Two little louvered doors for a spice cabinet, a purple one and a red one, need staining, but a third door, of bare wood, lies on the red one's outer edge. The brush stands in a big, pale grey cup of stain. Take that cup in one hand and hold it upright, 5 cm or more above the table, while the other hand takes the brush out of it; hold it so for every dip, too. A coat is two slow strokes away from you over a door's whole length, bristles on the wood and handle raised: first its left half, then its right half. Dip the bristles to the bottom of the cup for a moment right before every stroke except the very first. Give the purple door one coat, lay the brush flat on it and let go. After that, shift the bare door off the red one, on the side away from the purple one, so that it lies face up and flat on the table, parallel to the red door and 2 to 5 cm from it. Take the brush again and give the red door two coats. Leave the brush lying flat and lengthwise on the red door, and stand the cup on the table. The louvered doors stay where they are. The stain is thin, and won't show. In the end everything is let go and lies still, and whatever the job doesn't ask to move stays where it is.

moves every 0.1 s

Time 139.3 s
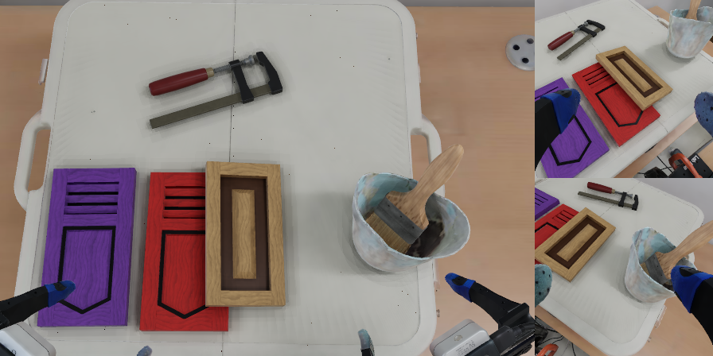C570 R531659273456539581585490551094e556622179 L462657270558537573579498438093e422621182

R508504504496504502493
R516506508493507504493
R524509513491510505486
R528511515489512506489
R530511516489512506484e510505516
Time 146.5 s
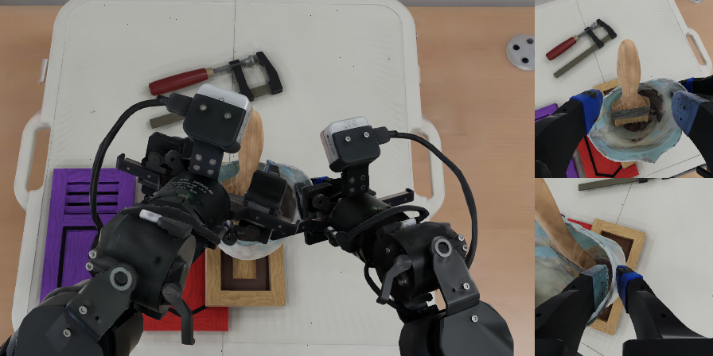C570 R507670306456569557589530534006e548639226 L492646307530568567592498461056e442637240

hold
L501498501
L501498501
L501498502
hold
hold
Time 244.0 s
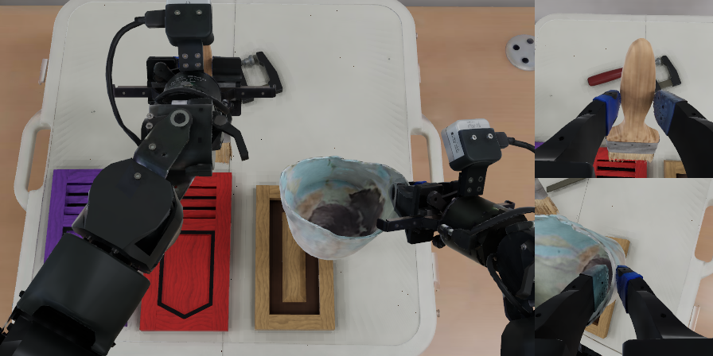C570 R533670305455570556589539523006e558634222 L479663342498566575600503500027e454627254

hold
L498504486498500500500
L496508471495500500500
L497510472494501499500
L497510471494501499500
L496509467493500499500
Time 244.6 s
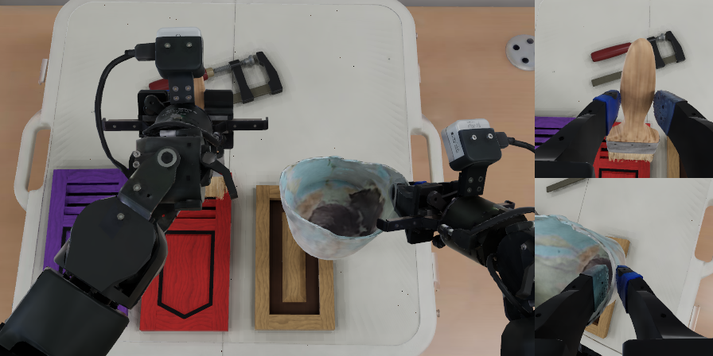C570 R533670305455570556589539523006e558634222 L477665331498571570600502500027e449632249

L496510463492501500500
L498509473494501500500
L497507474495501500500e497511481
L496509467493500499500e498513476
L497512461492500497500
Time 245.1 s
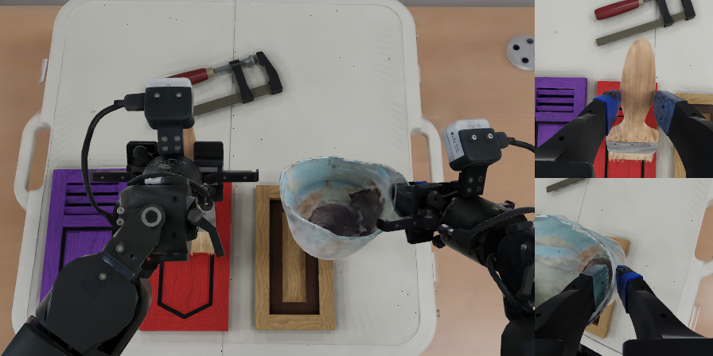C570 R533670305455570556589539523006e558634222 L475670315499578562600502499027e445637239

L498509473494500499500
L495510475495500500500
L496512469494500499500e501509475
L495516463492500499500e503510470
L498525479493500498500
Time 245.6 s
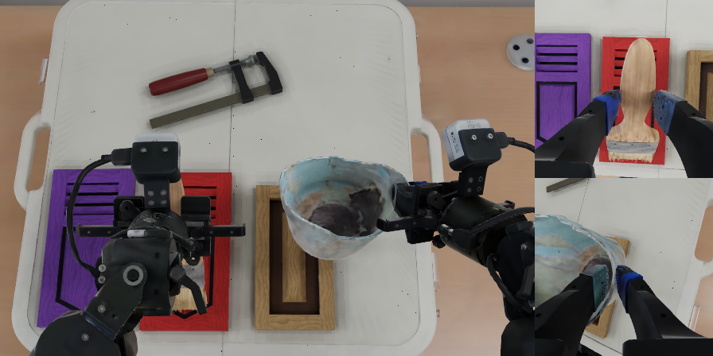C570 R533670305455570556589539523006e558634222 L472676302499583555600502499027e443641230

L501532496496500499500
L499534510
L500534514
L500535512497500499500
L500533510
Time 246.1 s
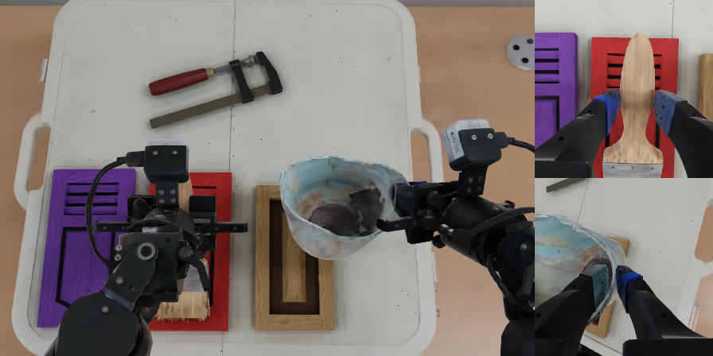C570 R533670305455570556589539523006e558634221 L472690308500583555600501498027e447641231

R510501497500505500496 L499528507
R520502494500511499496 L500525503
R531505489499516499496 L500523501
R534506487498518499496 L501523501
R536508486498519498496 L501515499
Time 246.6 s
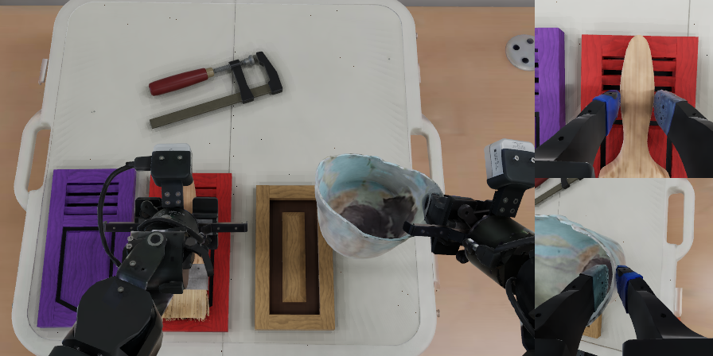C570 R544671302469571564592539502006e558635215 L472701310500584554600501498027e451640235

R535508487499519498496 L501506498
R527518489499514499496 L502501500499500499521e494498504
R518527492500510500496 L502500500500500499522e493498505
R508533494499505500496 L498499501501501502514
R502536495 L497501500
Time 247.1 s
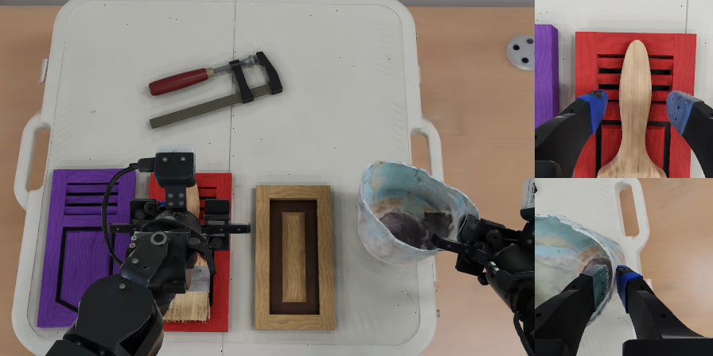C570 R555681298484571568592536484006e557636210 L473702310501584554600501498048e450639236

R499526497 L500486498
R498517499 L500471498
R499507501 L502472501
R498503501 L500473494
R498503499 L496472484
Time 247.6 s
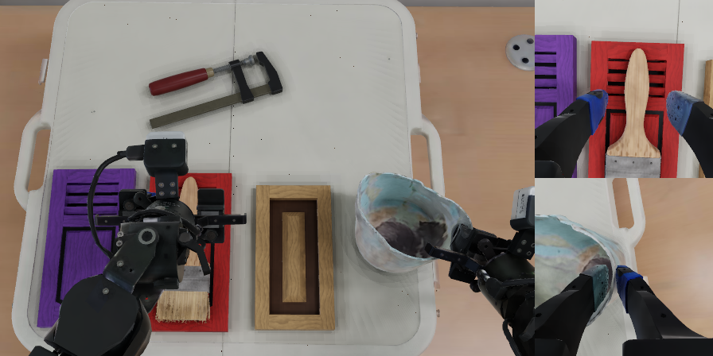C570 R555686298484571568592536484006e555637211 L471690309500584554600501499048e445640234

R498503499 L494468483
R499503499 L499480489
R499503499499500501530 L499483485
R499503498499500501530 L495480477
R499502499500500500521 L495482481e497504483
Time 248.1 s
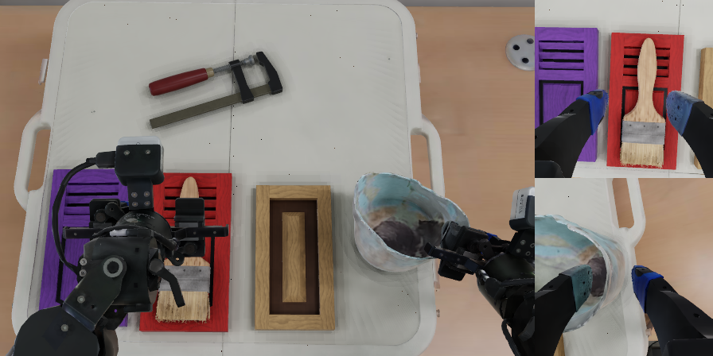C570 R555687298484571568592536484032e555637211 L466678303498584555600502499048e438640230

L501492490e506504488
L506502492497501497500
R504490499 L507502495498501498500
R508480499 L505501496
R512471498 L505502496
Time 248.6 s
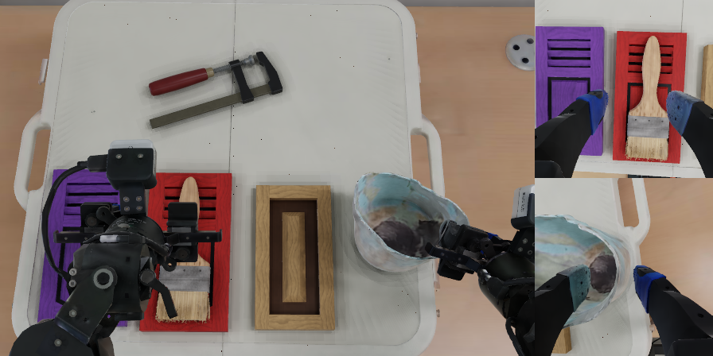C570 R555683297482572567591537485034e556636210 L466677301499584554600502499048e439641227

R516469497 L505502496e508503496
R516473490 L504501497e510503495
R514478486 L503501498
R513484485
R510487488
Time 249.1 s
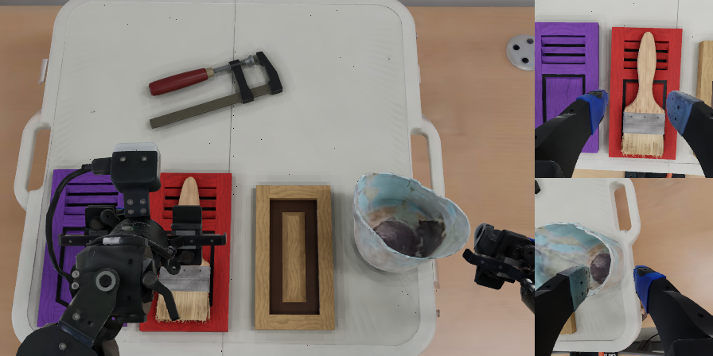C570 R561672292483571568591537484034e560632204 L467677300500584553600501499048e441642226

R509490490
R507491491
R506493492
R505494493
R505494494
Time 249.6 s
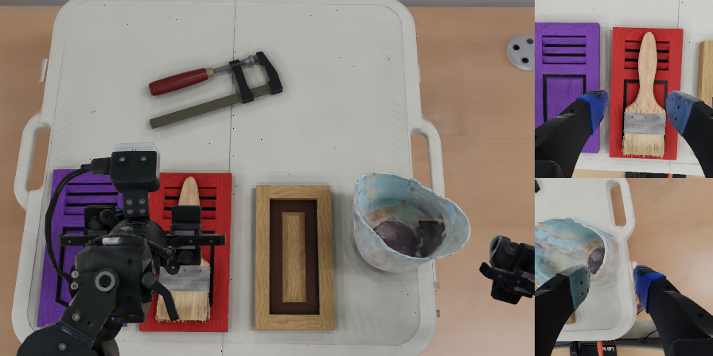C570 R563670289483571568591537484034e561631200 L467677300500584554600501499048e441642226

R505493495 Le506501498
R505493495 Le506501498
R504494496
R503496497
R502497499
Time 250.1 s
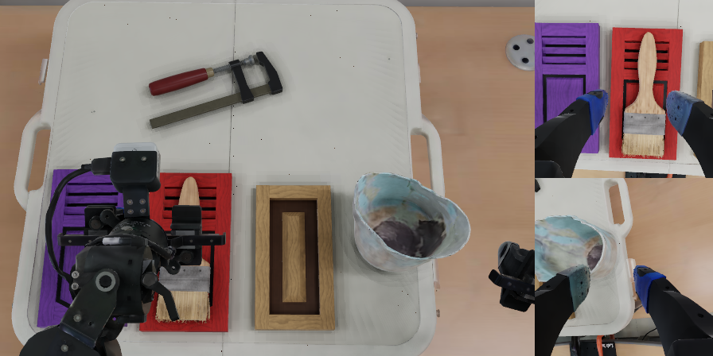C570 R564668287483571568591537483034e562630199 L467677301500584554600501499048e443642225

R502498500
R501498500
R501498500
R501498500
R501498500
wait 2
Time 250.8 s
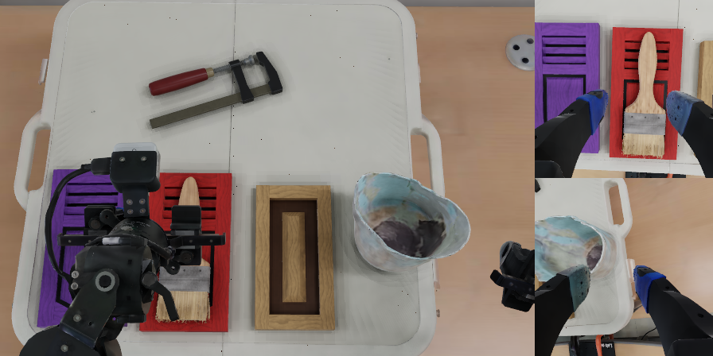C570 R564667287484571568592537484034e562629199 L467677300500584554600501499048e443642225

hold
hold
hold
hold
hold
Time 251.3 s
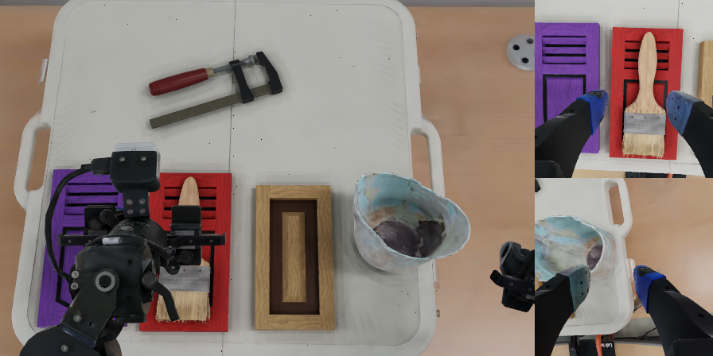C570 R564667287483571568592537484034e562629198 L467677300500584554600501499048e443642225

hold
hold
hold
hold
hold
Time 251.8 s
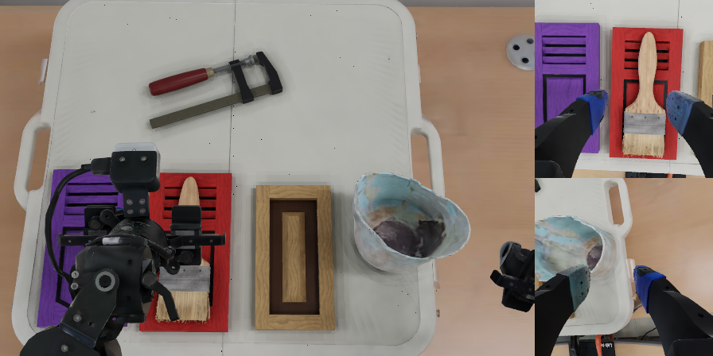C570 R564667287483571568592537484034e562629198 L467677300500584554600501499048e443642225

done
